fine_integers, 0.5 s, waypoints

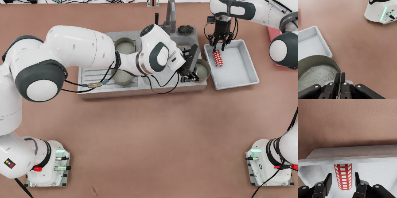R 587 -364 55, -48 -6 -88, 12 -99 1, 47. L 338 -187 180, -22 -66 -72, -93 37 -6, 7. Camera -99 33 1037, 36 1 -93, 0 -100 -1
58721,-36384,5541,30024,1749,-7732,4730,33751,-18685,17981,13563,-20591,6203,719

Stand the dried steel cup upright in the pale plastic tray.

55540,-35349,15279,30880,4286,-5782,4700,33751,-18686,17981,13542,-20589,6210,0
